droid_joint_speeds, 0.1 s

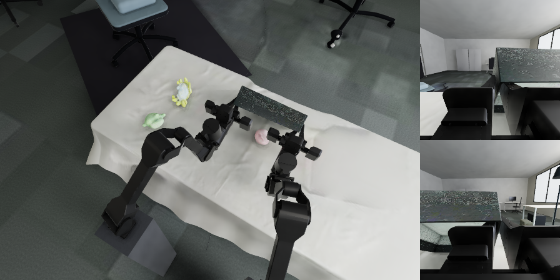R joints 17 136 67 81 17 -4, 572 -129 192, 98 -1 21, -1 -100 0, 3. L joints -18 136 67 81 -17 3, 571 122 191, 98 -1 20, -1 -100 1, 4. Camera -52 -110 996, 45 25 -86, 49 -87 0

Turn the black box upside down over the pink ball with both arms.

[0.04, -0.10, -0.24, 0.00, 0.05, 0.03, 1.00, -0.03, -0.10, -0.24, -0.04, -0.03, -0.03, 1.00]
